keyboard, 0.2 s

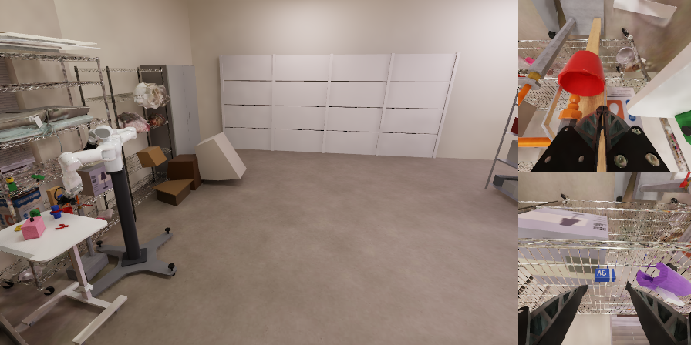R -1716 786 2571, -52 85 5, -15 -3 -99, 65. L -1615 1033 1960, -69 72 12, -18 0 -98, 3. Camera 1026, 0 35 94, 100 0 0

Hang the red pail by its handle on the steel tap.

L> x3
